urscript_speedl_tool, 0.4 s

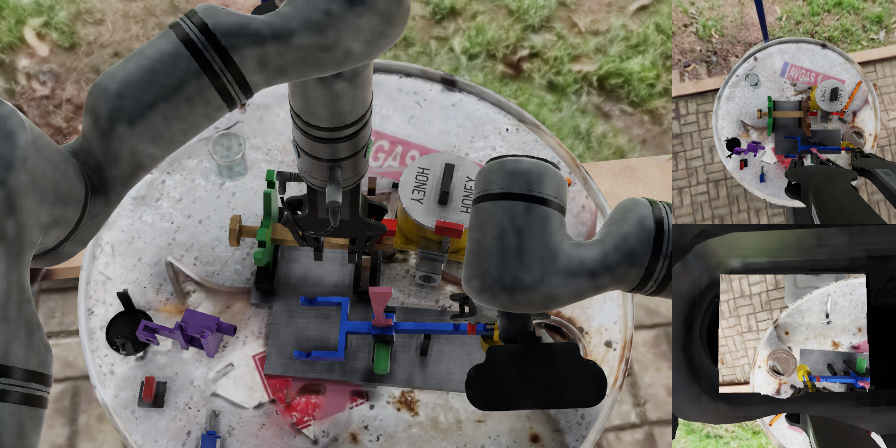R 159 743 333, 15 96 24, -99 14 5, 7. L 0 659 365, 1 100 1, 100 -1 -9, 24. Camera 846, 0 86 51, 100 0 0

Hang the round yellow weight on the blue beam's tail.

speedl(in_tool([-0.001, 0.046, 0.000, 0.00, 0.00, 0.00]), a=5) # right
rq_move(255) # right
speedl(in_tool([0.000, 0.000, 0.000, 0.00, 0.00, 0.00]), a=5) # left
rq_move(159) # left
